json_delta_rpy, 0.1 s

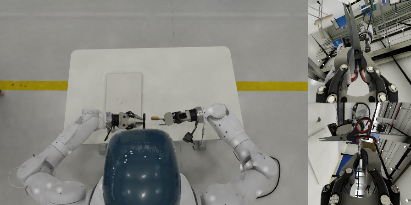R 368 -83 219, -19 98 -3, -17 0 99, 7. L 375 31 165, 7 -97 -22, 92 -2 39, 15. Camera 29 -18 1306, 36 -1 -93, 2 -100 2

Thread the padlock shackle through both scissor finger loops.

{"right": {"grip": 0.00}, "left": {"position": {"x": -0.3, "y": -3.1, "z": -0.6}, "rotation": {"roll": -0.4, "pitch": 1.0, "yaw": 0.1}, "grip": 0.00}}
